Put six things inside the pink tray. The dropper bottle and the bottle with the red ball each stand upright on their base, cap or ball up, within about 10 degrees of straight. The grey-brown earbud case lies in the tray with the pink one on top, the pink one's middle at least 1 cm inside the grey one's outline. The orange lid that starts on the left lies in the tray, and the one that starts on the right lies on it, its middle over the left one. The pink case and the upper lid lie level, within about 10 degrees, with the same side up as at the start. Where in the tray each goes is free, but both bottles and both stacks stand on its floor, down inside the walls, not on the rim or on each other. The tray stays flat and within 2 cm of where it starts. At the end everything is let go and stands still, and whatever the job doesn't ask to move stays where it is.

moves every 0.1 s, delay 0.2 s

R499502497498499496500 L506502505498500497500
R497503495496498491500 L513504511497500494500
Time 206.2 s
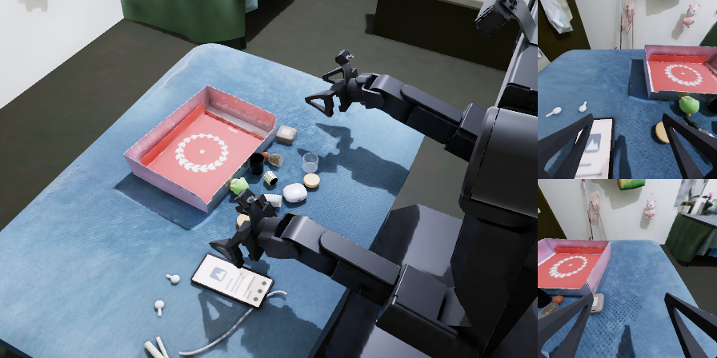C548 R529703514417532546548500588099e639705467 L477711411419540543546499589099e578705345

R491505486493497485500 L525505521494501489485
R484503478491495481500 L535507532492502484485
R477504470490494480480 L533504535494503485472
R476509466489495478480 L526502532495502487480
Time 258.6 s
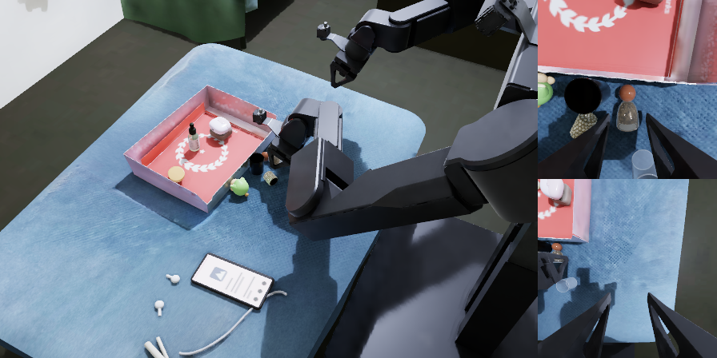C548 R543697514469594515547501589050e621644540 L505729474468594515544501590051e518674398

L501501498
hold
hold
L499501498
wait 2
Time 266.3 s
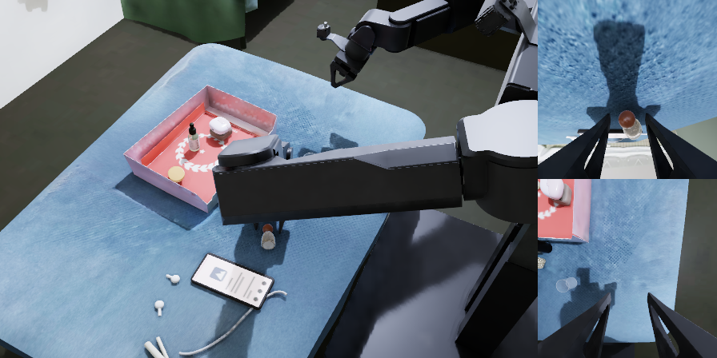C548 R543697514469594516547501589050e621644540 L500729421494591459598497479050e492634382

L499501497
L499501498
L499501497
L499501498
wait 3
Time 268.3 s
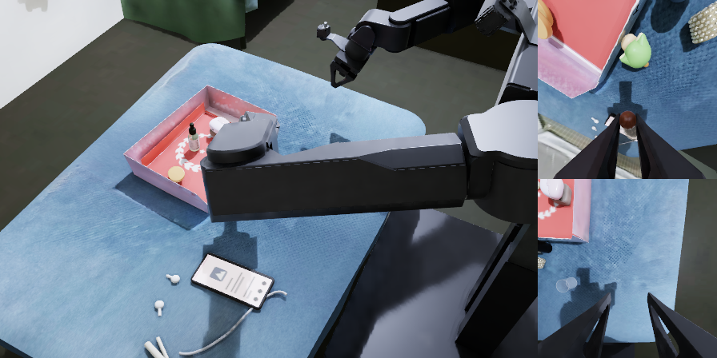C548 R543697514469594516547501589050e621644540 L481711435470595490595531511021e489624375

L475491532524484515490
L477500533524484514490
L477501538524484514490
L475503537524483515490
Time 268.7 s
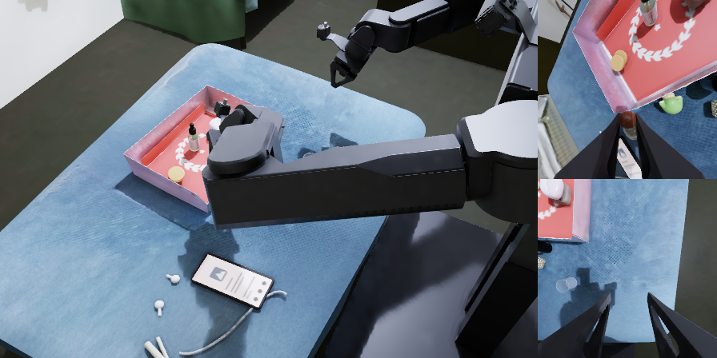C548 R543697514469594516547501589050e621644540 L467704448445583514577543546021e491631376

L474506536523483516490e520551525
L477513530521483514490e525554527
L479520526521482511490
L481521518517484509490
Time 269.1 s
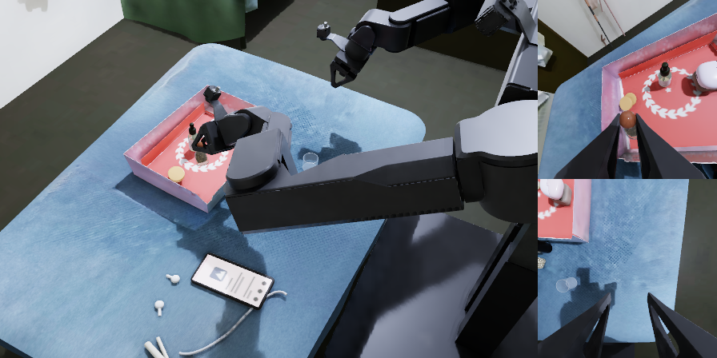C548 R543697514469594516547501589050e621644540 L457705464423558525554539575021e498647386

L483522512515485507490
L487525503510489505490
L492531497505491501490
L494526493502494499490
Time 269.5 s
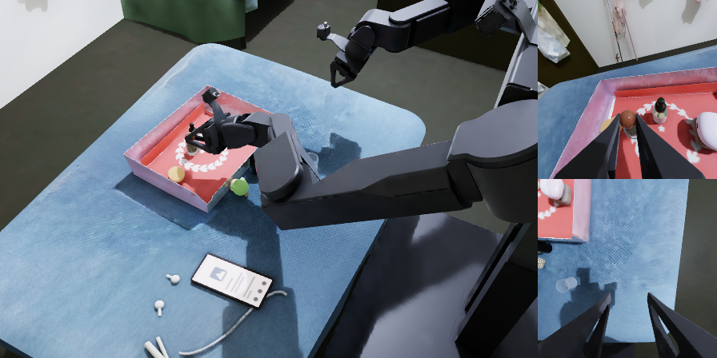C548 R543697514469594516547501589050e621644540 L452710474411539525536526589021e508662397

L496521493501495497490
L497511494501497498490
L499507496
L500504498
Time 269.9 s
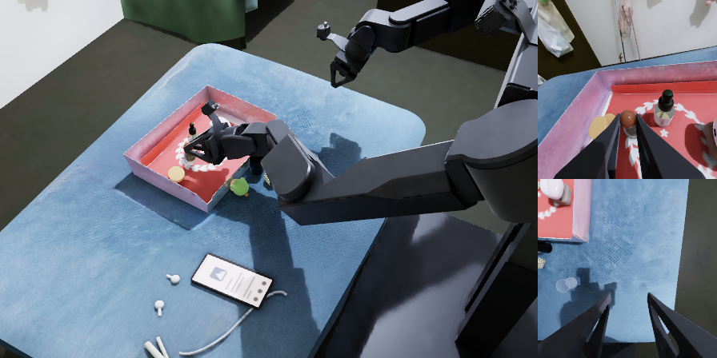C548 R543697514469594516547501589050e621644540 L450717473410538521532525591021e513667401

L500504497
L501503498
L501504498
L501503499
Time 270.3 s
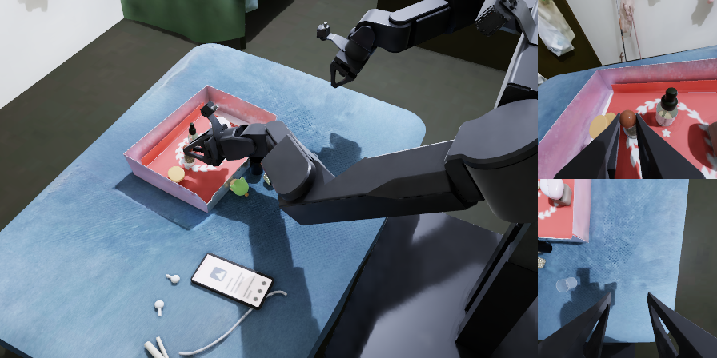C548 R543697514469594516547501589050e621644540 L450717472410538521532525592021e514667401

L501502499
hold
hold
hold
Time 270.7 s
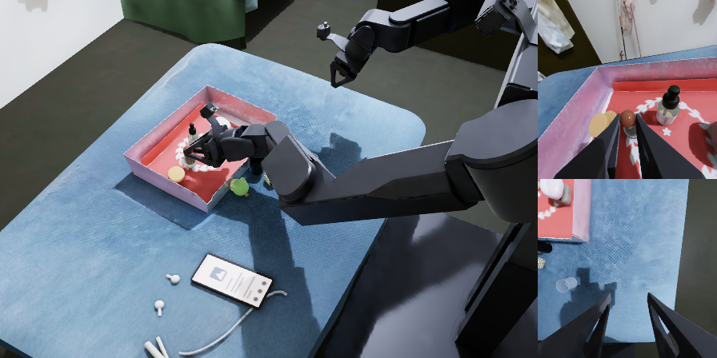C548 R543697514469594516547501589050e621644540 L450718472410539520531524592021e514667401

L500500500500500500527
L500500500500500500527
L500500500500500500519
hold
L505493495
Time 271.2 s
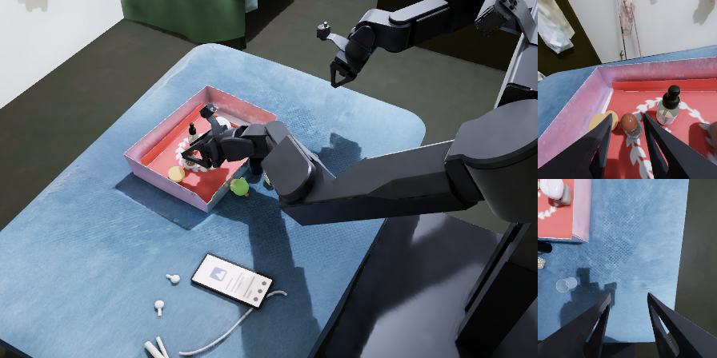C548 R543697514469594516547501589050e621644540 L450718472410539520531524592046e513667401

L510486489
L523471493500503502500
L532463494499503503500
L544466505501506502500
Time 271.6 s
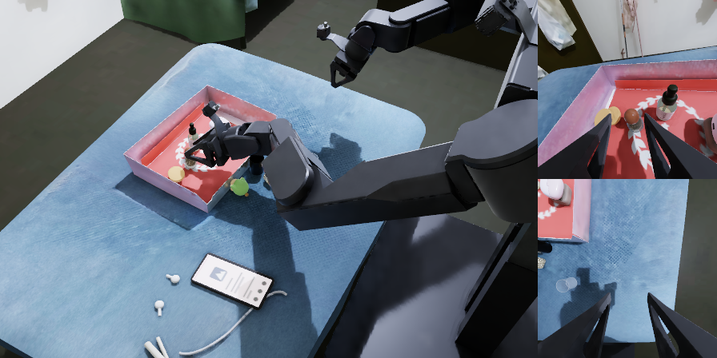C548 R543697514469594516547501589050e621644540 L454714467410541516528524593046e512667398

L546469510502506503500
L533478506502505503500
L520484502501504502500e497498497
L505488498
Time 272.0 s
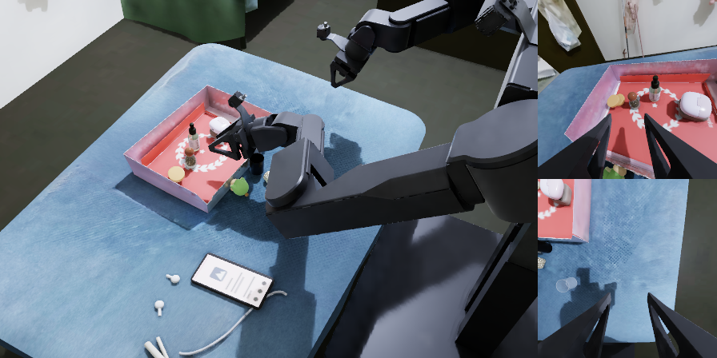C548 R543697514469594516547501589050e621644540 L471705468411541519531523592046e509665395

L499497497
L496500496
L496500496
L496499495
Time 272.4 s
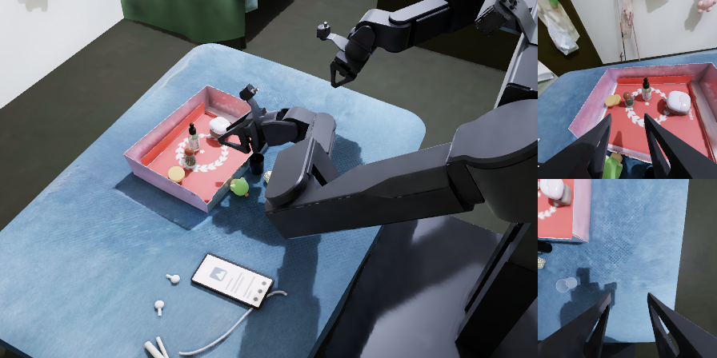C548 R543697514469594516547501589050e621644540 L473702469411539521532522592046e509665394

L496499495
L498500497
hold
hold
hold
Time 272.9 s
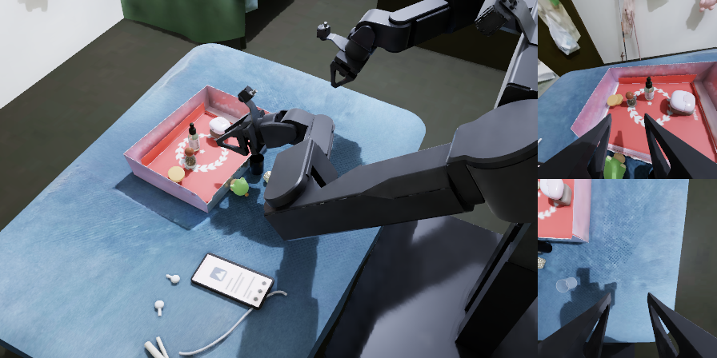C548 R543697514469594516547501589050e621644540 L473703467410539520531523592046e508664394

hold
hold
hold
hold
hold
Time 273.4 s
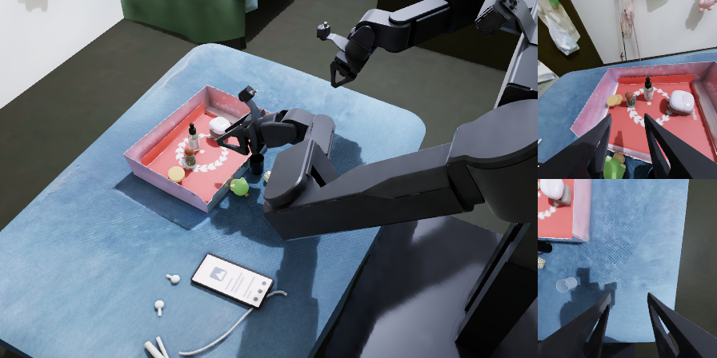C548 R543697514469594516547501589050e621644540 L473702468410539521531523592046e508664393

hold
L494500499500502497500
L489500499500504494500
L480500494501506488500
L476500494502509483500
L471499494503509482500
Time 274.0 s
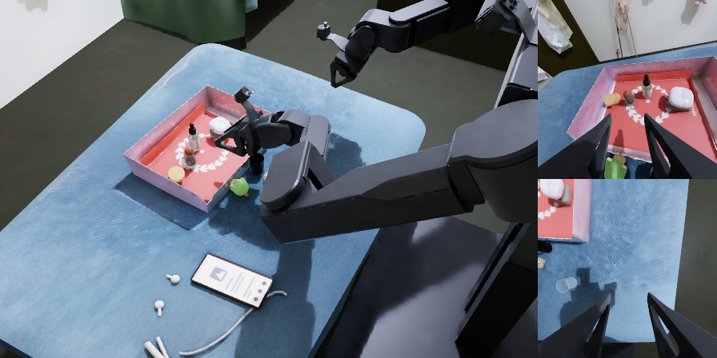C548 R543697514469594516547501589050e621644540 L470705468418550527542521588046e505662388

L470502495503509480500
L473503499502508483500e493494480
L471505496501504488500e496495489
L477510497500500493500
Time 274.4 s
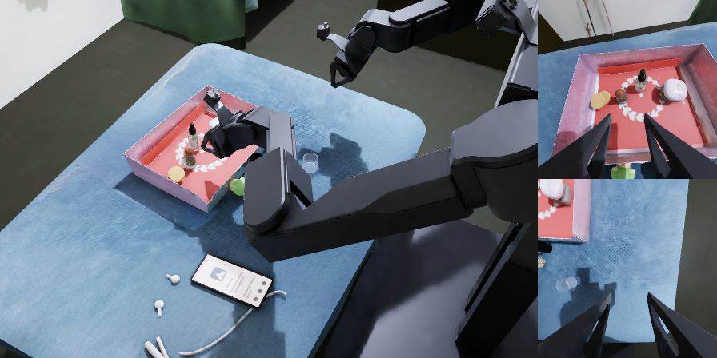C548 R543697514469594516547501589050e621644540 L463707468442569542561504579046e500659378

L481511498499498498500
L489505501
L495502502
L500498506
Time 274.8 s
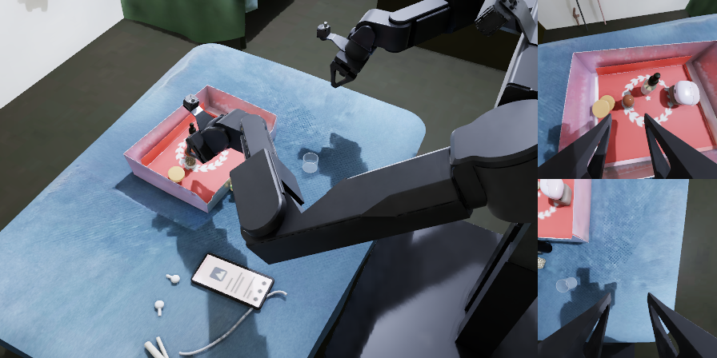C548 R543697514469594516547501589050e621644540 L456711466446574541562502578046e499657376

L500498505
L500498505
L500498505
L500499504
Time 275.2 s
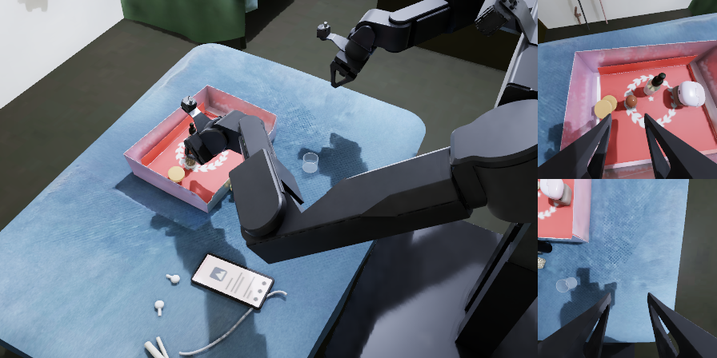C548 R543697514469594516547501589050e621644540 L456711467446573541562501579046e499657376

hold
hold
hold
hold
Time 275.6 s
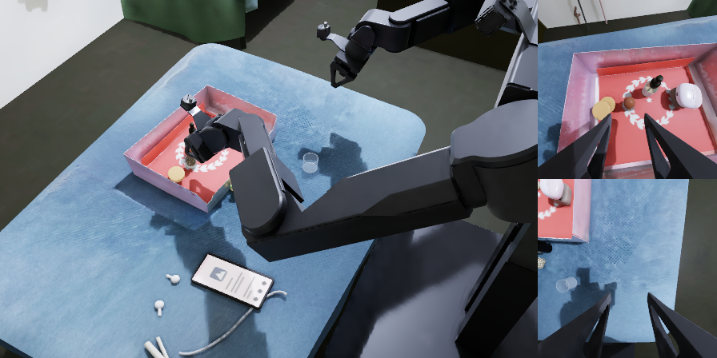C548 R543697514469594516547501589050e621644540 L456710467446573542562501579046e500658377

hold
L498505505
L497509509
L493515511
L490518510
L487518505
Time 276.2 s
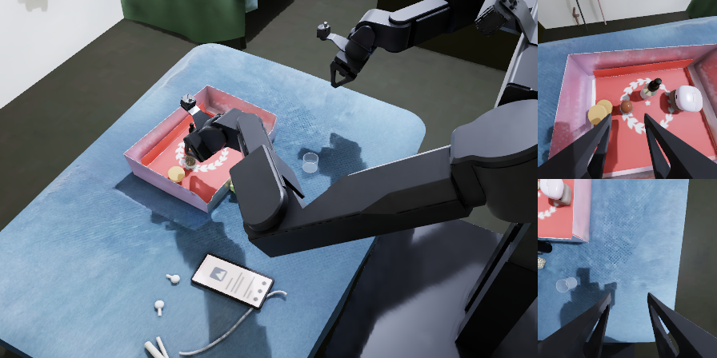C548 R543697514469594516547501589050e621644540 L455713472447573543563500578046e500658381

L488515501
L491511499
L493508500
L496505498
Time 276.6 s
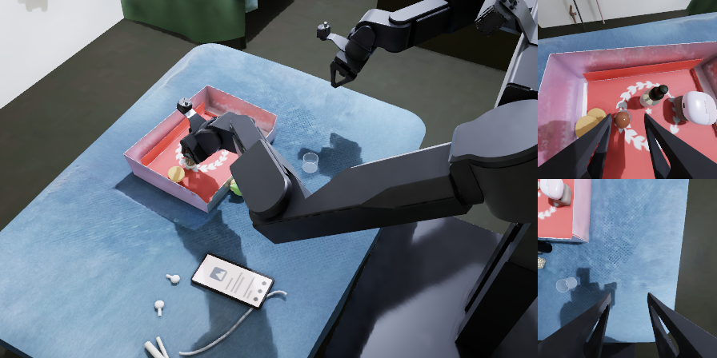C548 R543697514469594516547501589050e621644540 L451719474446573542562500578046e502659386

L497502496
L498500496
L498501496
L499500498
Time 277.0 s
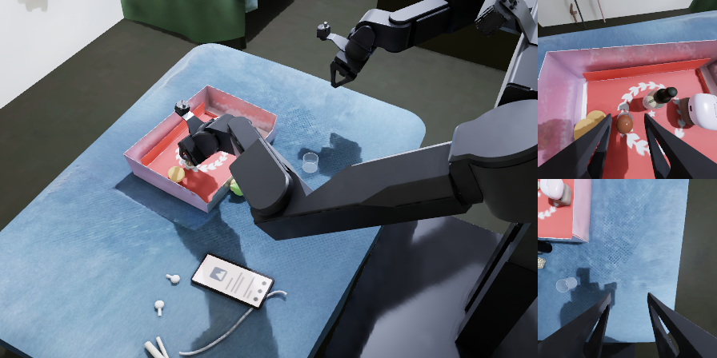C548 R543697514469594516547501589050e621644540 L451720474447573542562500578046e502659387

L499500498
L499501497
L499501497
hold
L499501498
L499501497
L499501498
L499501498
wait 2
L500501498500499500475
L499501497500499500475
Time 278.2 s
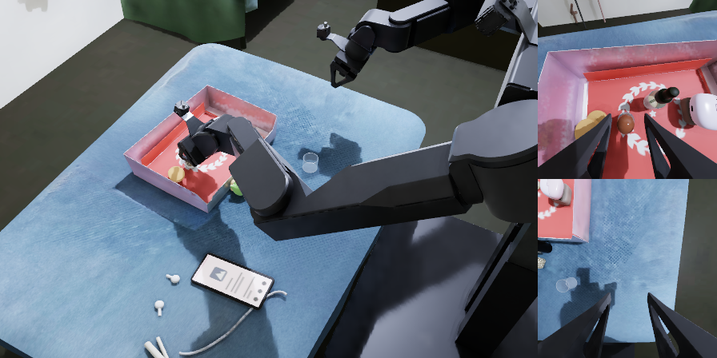C548 R543697514469594516547501589050e621644540 L451720474446573542562500579046e502659387

L499500499500500500477
L500499500500500500490
L509495496500500500491
L518490493500500500491
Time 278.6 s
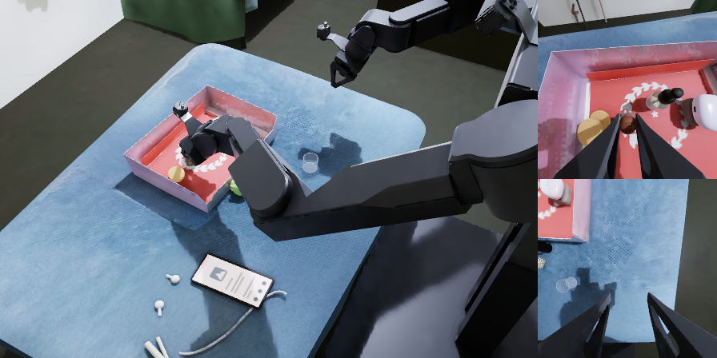C548 R543697514469594516547501589050e621644540 L450720473446573541561501579021e502659386

L535490510
L548496528501504500490
L549499536501506499490
L543497537501506500490
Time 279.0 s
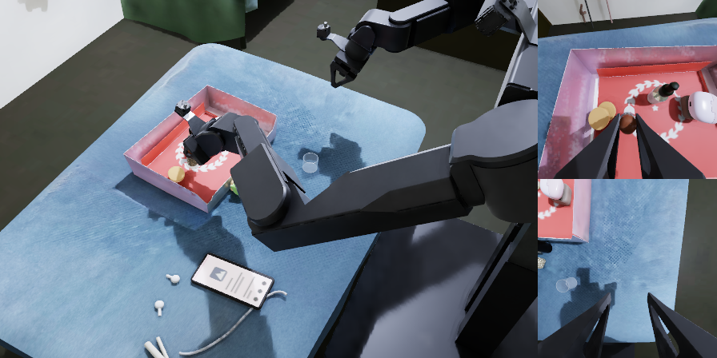C548 R543697514469594516547501589050e621644540 L455716471444573539557500582021e502660384

L529501524500503501490
L523508515
L518512510
L515514508
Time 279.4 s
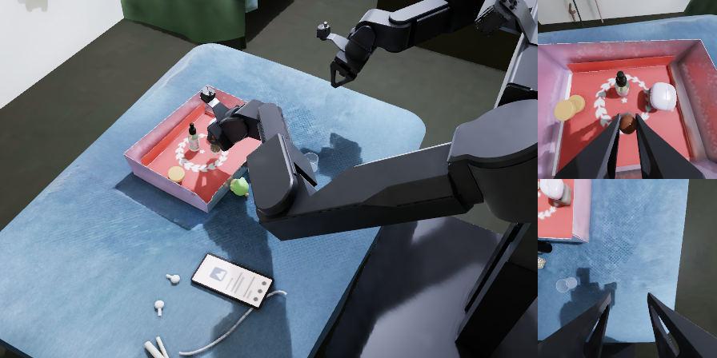C548 R543697514469594516547501589050e621644540 L467715481446573542560499580021e505662390

L509508506
L505505503
L505503503e505506503
L505503503e505506503
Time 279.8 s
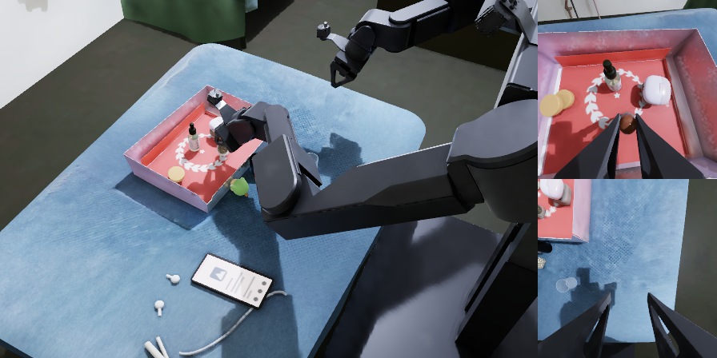C548 R543697514469594516547501589050e621644540 L469718482447574542560498580021e507664391

L507505503
L506503504
L504501504
L503501502
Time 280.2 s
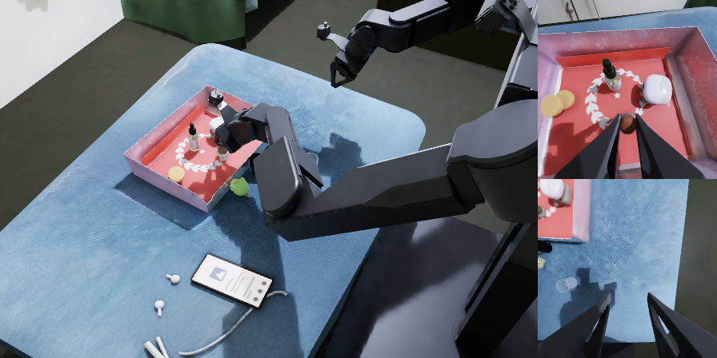C548 R543697514469594516547501589050e621644540 L470718483446573542561499579021e507664391

L501502500
hold
hold
hold
